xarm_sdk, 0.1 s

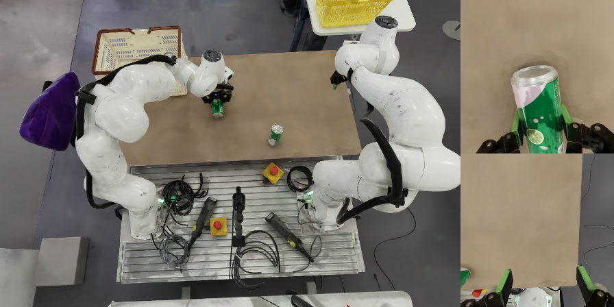R 394 -484 197, 0 0 -100, 0 -100 0, 87. L 448 62 24, 0 0 -100, 0 -100 0, 54. Camera -258 13 1177, 36 0 -93, -5 -100 -2
right.set_servo_cartesian([394.1, -483.8, 196.7, 179.8, 0.0, 0.0])
right.set_gripper_position(848)
left.set_servo_cartesian([447.7, 62.1, 23.5, -179.9, 0.1, -0.1])
left.set_gripper_position(520)

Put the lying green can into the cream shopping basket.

right.set_servo_cartesian([394.2, -483.7, 196.7, 179.8, 0.0, 0.0])
right.set_gripper_position(850)
left.set_servo_cartesian([450.4, 67.4, 41.2, -179.9, 0.1, -0.1])
left.set_gripper_position(130)
